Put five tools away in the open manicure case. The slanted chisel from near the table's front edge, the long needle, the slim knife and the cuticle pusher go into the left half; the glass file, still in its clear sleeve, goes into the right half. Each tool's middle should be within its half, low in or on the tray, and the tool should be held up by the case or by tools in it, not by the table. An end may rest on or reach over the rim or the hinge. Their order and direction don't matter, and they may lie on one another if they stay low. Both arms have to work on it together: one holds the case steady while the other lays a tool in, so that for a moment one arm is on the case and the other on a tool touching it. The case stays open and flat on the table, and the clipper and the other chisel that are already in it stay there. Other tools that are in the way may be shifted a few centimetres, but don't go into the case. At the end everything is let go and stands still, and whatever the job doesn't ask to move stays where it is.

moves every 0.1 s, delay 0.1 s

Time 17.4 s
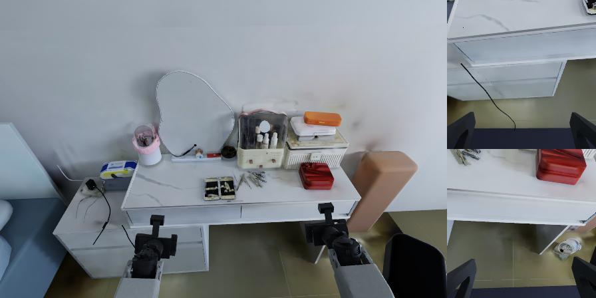C538 R589681369507559581599485502089e581654216 L441688360490564576599514502089e454654210 E500538

R502477500e501477500 L500478499e500477500
R502477501e501477500 L500477500e500477500
R501477501e500477501 L500477500e500477500
R502476501e500478500 L500478500e500478500
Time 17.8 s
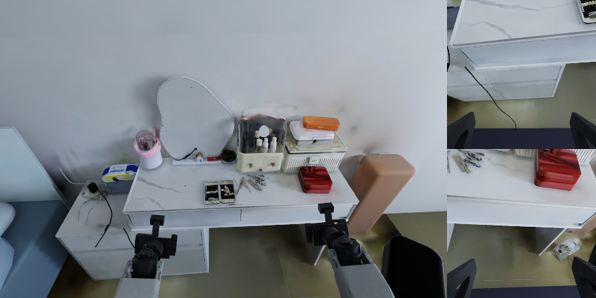C538 R589682369507559581599485502089e581655216 L441689361490564576599514502089e454655210 E500538

R502476500e501478500 L500478500e500478500
R501477500e501478500 L500477500e500478500
R501477501e501478500 L500477500e500478500
R502477501e500477501 L500478500e500477500
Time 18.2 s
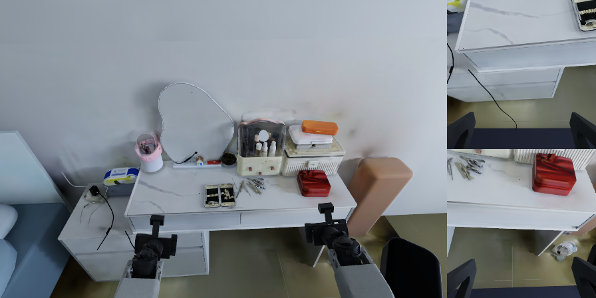C538 R587684368507559581599485502089e581657216 L440692359489564576599514502089e453657209 E500538

R502477501e500477500 L500478500e500477500
R501476500e501477500 L500477500e500477500
R501476500e501478500 L500478500e500478500
R502477501e501478500 L500478500e500478500
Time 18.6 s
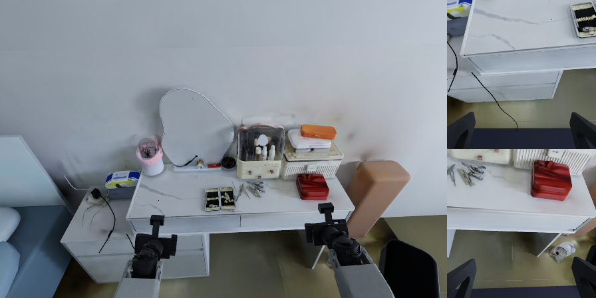C539 R587680368507559581599485502089e580654216 L440688360490564576599514501089e452654210 E500538

R502483501e500484501 L500484500e500484500
R502490501e500491501 L500491500e500491500
R501496500e501496500 L500496500e500496500
R502498500e501497500 L500498500e500497500
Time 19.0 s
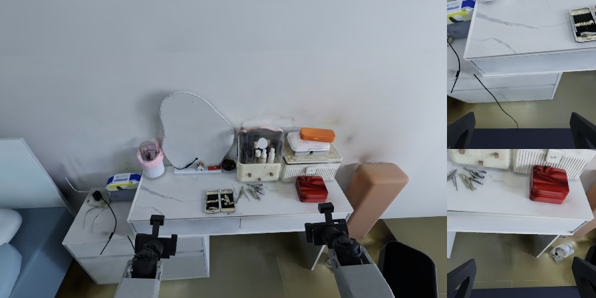C539 R588681367507558581599485502089e581655214 L441689358490564576599514502089e454655208 E499539

R502498500e501498500 Le500498500
R501498501e500498501 Le500498500
L500498500
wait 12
E360621
E360621
E398575
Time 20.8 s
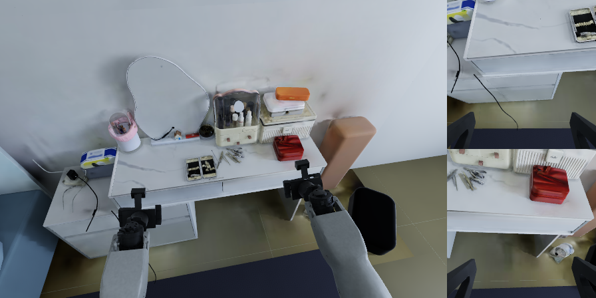C547 R570678375497558581598485514089e581652222 L424686348480564575598514514089e456652201 E488551

E469516
hold
R498498500e500499501
R492496500500498501500e501498504
R483493500500496502500e503498508
